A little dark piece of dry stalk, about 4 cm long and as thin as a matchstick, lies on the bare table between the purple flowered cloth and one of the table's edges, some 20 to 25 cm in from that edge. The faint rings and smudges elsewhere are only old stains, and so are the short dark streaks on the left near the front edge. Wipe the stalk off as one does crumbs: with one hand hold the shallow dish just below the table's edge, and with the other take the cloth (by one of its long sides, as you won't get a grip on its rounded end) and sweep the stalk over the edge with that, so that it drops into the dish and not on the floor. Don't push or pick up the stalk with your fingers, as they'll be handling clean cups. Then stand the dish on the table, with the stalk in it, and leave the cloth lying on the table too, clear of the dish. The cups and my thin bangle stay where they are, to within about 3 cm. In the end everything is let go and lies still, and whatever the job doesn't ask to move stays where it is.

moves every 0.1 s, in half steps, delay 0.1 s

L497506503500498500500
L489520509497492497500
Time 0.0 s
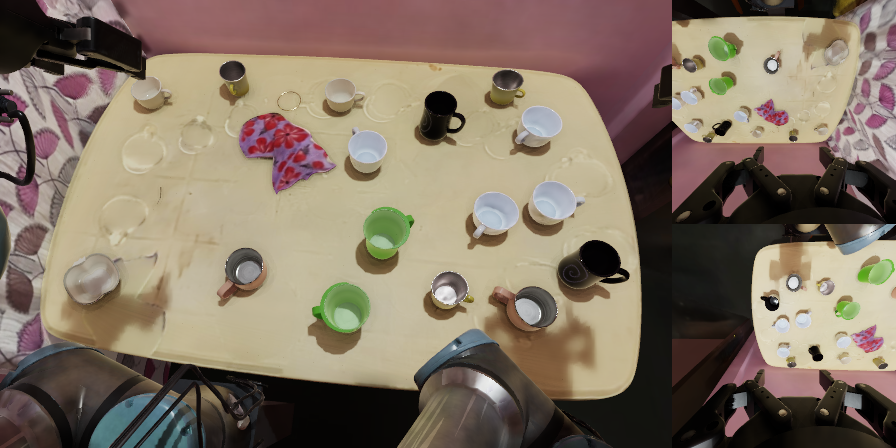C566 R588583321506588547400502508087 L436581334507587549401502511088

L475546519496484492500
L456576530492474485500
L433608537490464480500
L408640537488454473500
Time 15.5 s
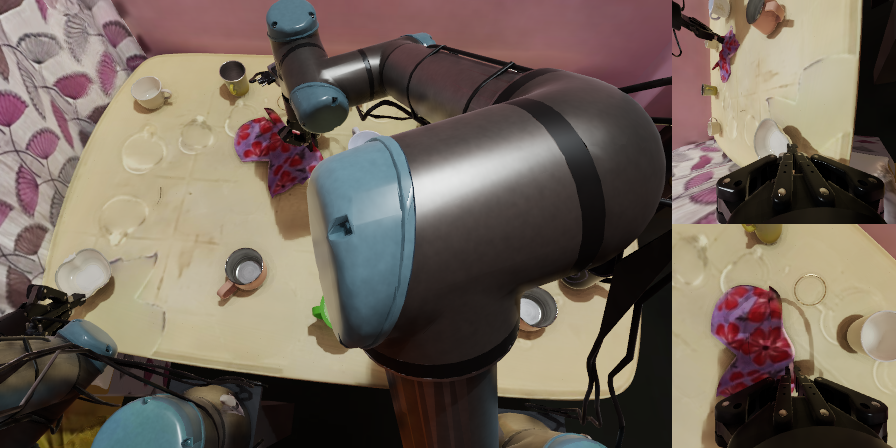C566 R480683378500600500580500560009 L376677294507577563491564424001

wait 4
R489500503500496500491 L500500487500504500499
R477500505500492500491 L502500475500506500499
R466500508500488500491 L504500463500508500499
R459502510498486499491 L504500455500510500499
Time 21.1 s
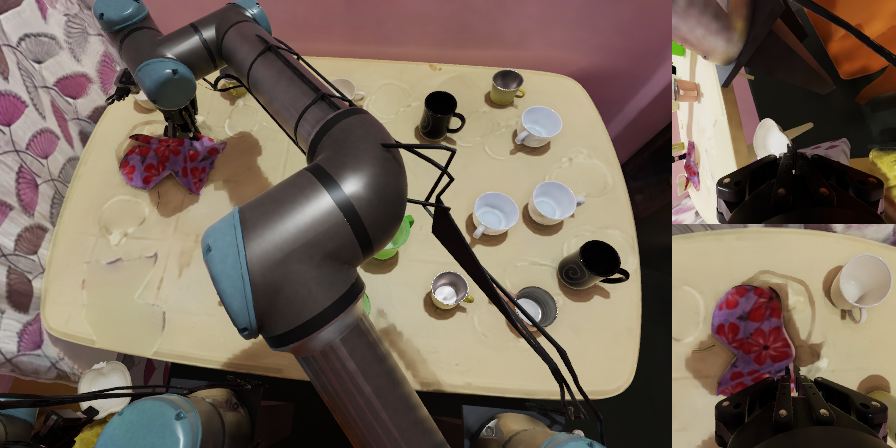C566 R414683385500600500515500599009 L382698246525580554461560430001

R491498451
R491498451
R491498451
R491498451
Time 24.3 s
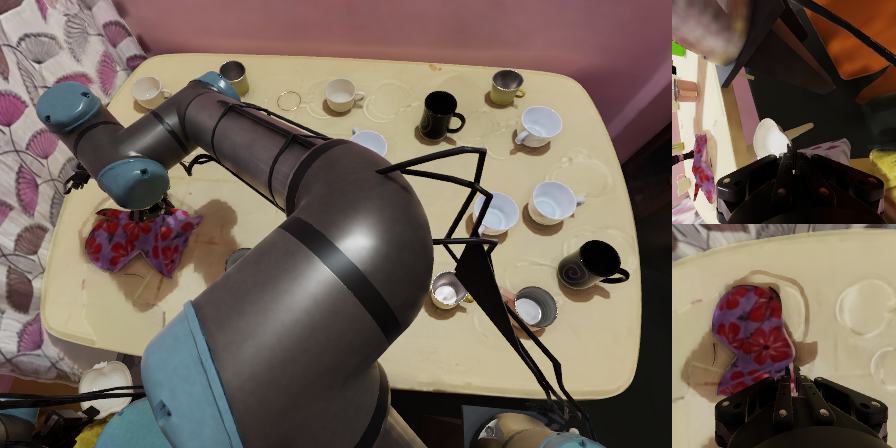C566 R407683340500600500515500599009 L383698246525580554461560430001

R496498473
R497498476
R497498478
R498498480
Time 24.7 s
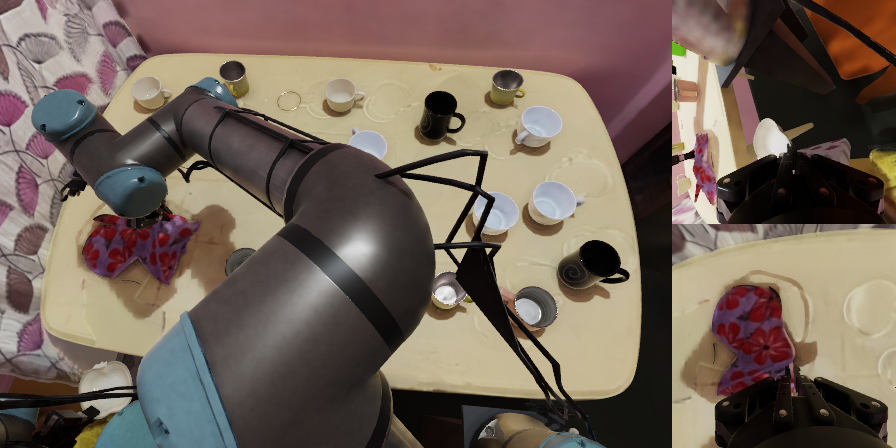C566 R406683337500600500515500599009 L383698246525580554461560430001

R497500482
R499500483
R499500485
R498500487
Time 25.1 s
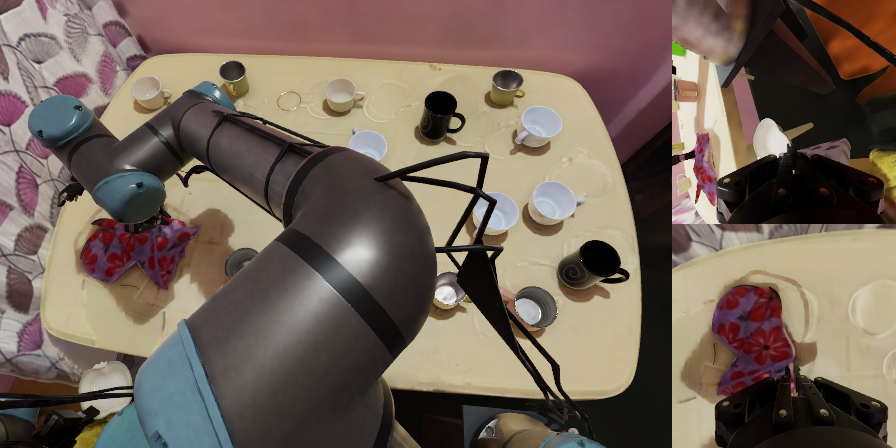C566 R406683335500600500515500599009 L383698246525580554461560430001

R498500487
R499498489
R499498489
R499498491
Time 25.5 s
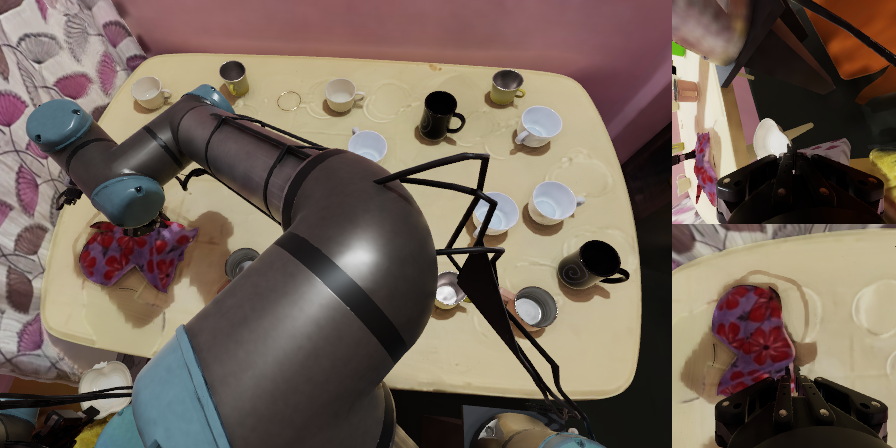C566 R406683333500600500515500599009 L383698246525580554461560430001

R499500491
R499500491
R499500491
R501500492
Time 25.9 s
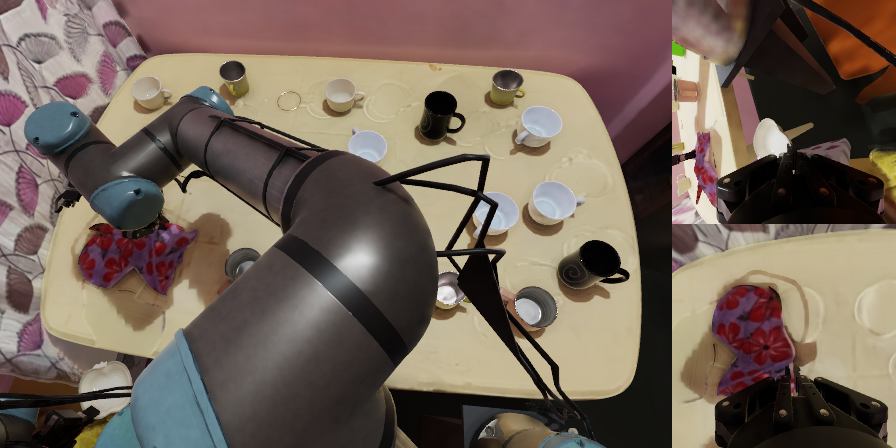C566 R405683332500600500515500599009 L383698246525580554461560430001

R501498492
R501498492
R499498491
R498500493
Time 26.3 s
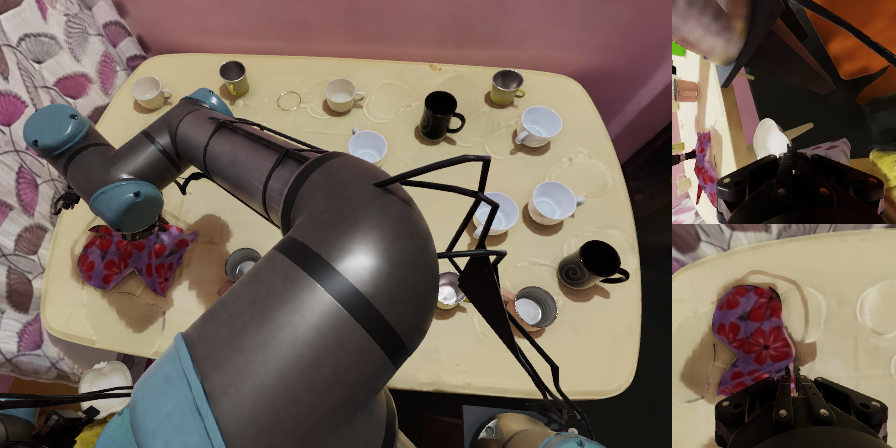C566 R405683331500600500515500599009 L383698246525580554461560430001

R500500494
hold
hold
hold
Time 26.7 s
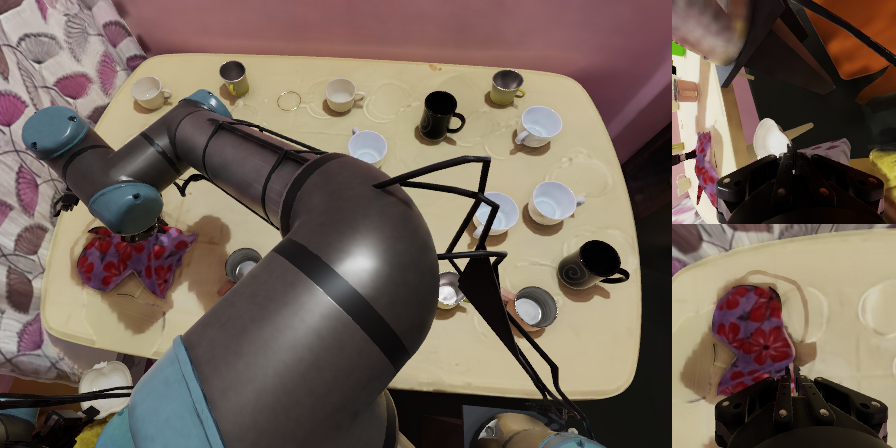C566 R405683330500600500515500599009 L383698246525580554461560430001

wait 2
R497498489 L503500511
R497500478 L505500523
R494500466 L506500534
R493500458 L508500540
R492500453 L509500543
R492500453 L508500545
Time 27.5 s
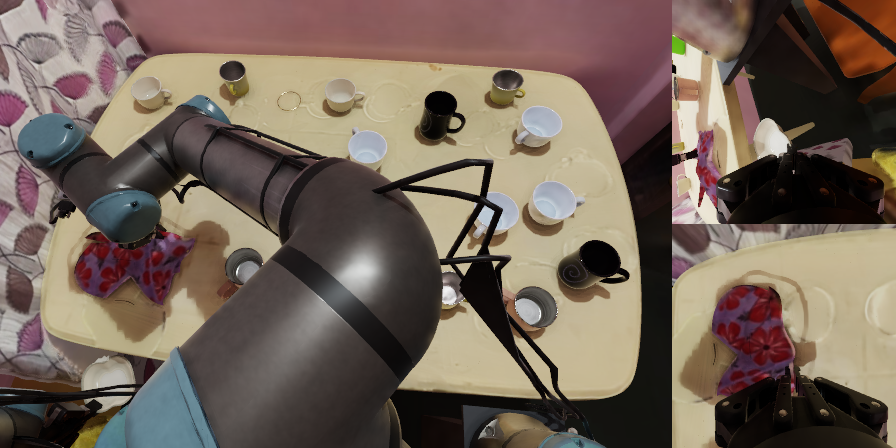C566 R405683326500600500515500599009 L383698250525580554461560430001

R493500451 L508500547
R492500453 L508500547
R493500451 L507500536
R493500451 L504500525
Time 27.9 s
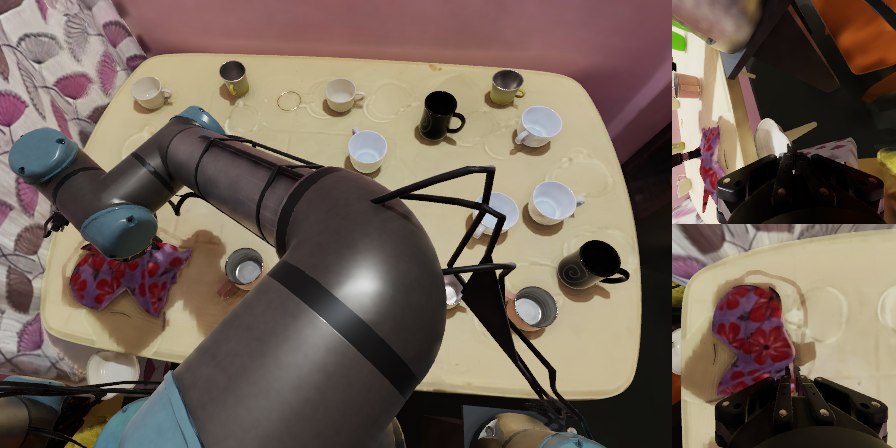C566 R404683321500600500515500599009 L384698255525580554461560430001

R493500451 L504500514
R492500453 L502500507
R494500456
R492500460
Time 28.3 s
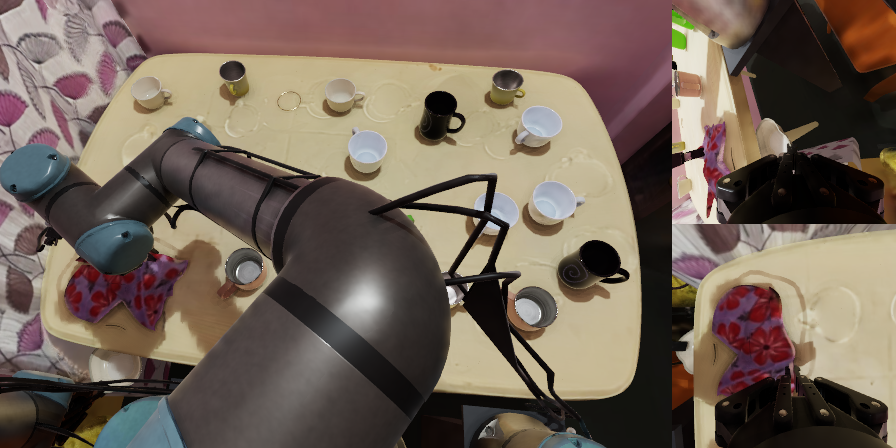C566 R403683315500600500515500599009 L384698257525580554461560430001

R494500462
R494500466
R495500469
R496500473
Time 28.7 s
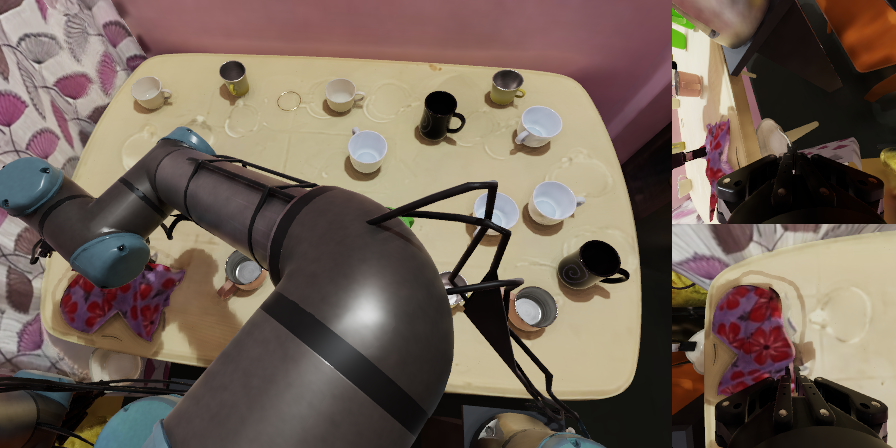C566 R402683310500600500515500599009 L385698258525580554461560430001

R496500475
R497500478
R496500480
R497500482
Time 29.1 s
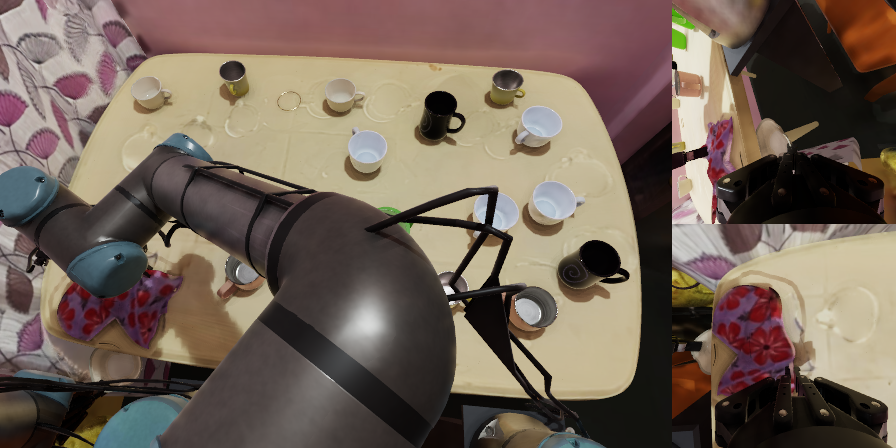C566 R402683307500600500515500599009 L385698258525580554461560430001

R497500484
R497500484
R498500487
R497500489
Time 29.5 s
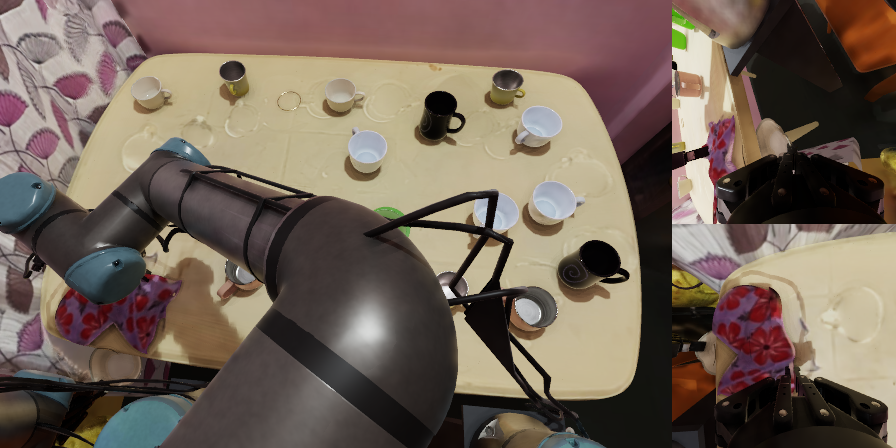C566 R402683305500600500515500599009 L385698258525580554461560430001

R499500489
R499500491
R499500491
R499500491
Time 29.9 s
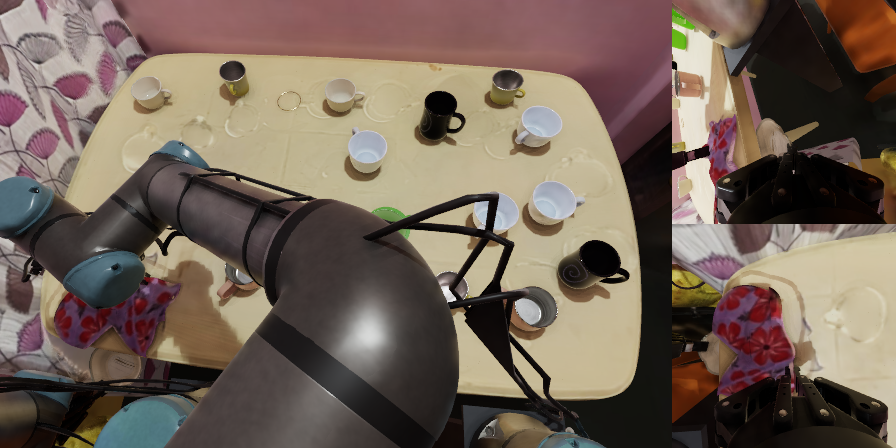C566 R401683304500600500515500599009 L385698257525580554461560430001

R499502491
R499502491
R498500493
R498500493
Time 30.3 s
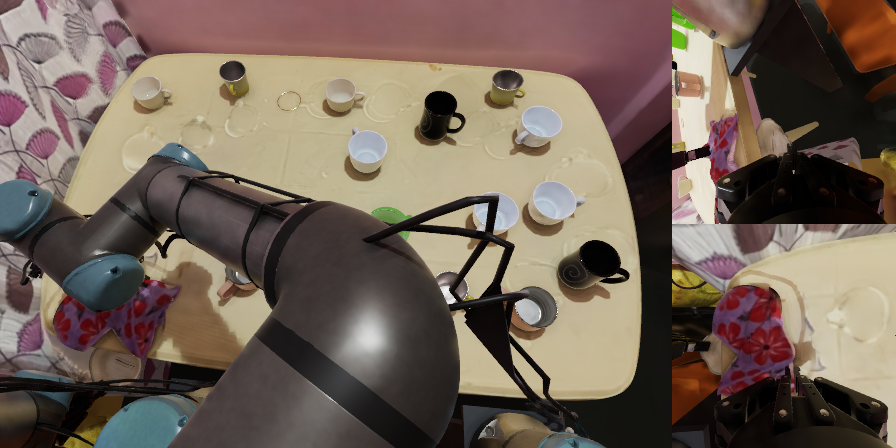C566 R401683303500600500515500599009 L385698257525580554461560430001

R498500493
R498500493
R498500493
R498500493
